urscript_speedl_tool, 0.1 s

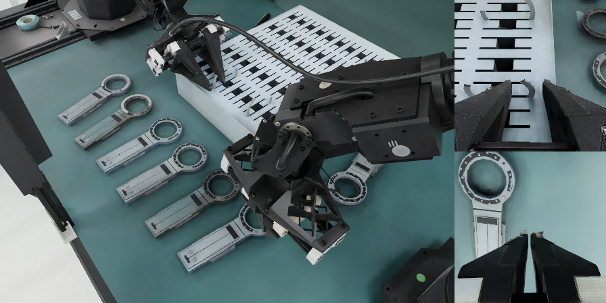R 48 427 233, -5 100 6, 63 7 -78, 0. L -28 434 520, 58 46 -67, -76 2 -64, 24. Camera 510, -1 77 64, 100 1 0

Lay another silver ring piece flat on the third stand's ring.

speedl(in_tool([0.000, 0.000, 0.000, 0.00, 0.00, 0.00]), a=5) # right
rq_move(255) # right
speedl(in_tool([0.000, 0.000, 0.000, 0.00, 0.00, 0.00]), a=5) # left
rq_move(174) # left
